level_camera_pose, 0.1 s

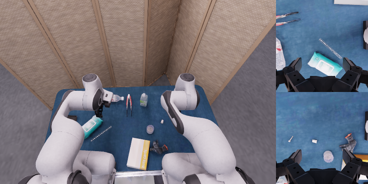R 240 899 466, 2 100 -3, -11 -2 -99, 84. L -240 896 463, 0 100 -3, -16 -3 -99, 85. Camera 1205, -1 83 56, 100 1 0
R560725367502600497489498401084 L440724366500600497484497401085

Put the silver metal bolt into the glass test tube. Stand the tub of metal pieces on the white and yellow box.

R558740380510599490470493405061 L456735364500600499454499411085
